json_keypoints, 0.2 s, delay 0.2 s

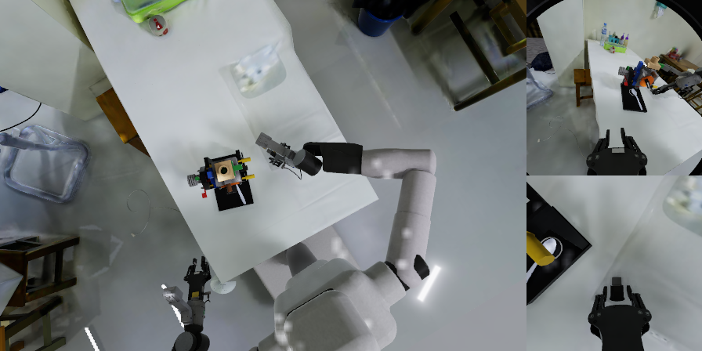R 462 -152 22, 37 18 -91, 43 -90 0, 46. L 283 285 146, 70 -41 -59, -32 -91 25, 26. Camera 352 -34 1318, 5 -2 -100, -55 -84 -1
{"right": {"points": [417.6, -173.5, 131.8, 447.7, -122.5, 22.3, 476.0, -181.9, 22.2]}, "left": {"points": [199.2, 333.7, 216.0, 275.9, 263.6, 151.6, 290.7, 306.0, 139.9]}}

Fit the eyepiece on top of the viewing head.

{"right": {"points": [418.9, -172.1, 127.1, 459.1, -142.0, 17.6, 467.6, -160.1, 17.6]}, "left": {"points": [199.4, 333.6, 216.2, 275.9, 263.3, 151.8, 290.9, 306.1, 140.0]}}
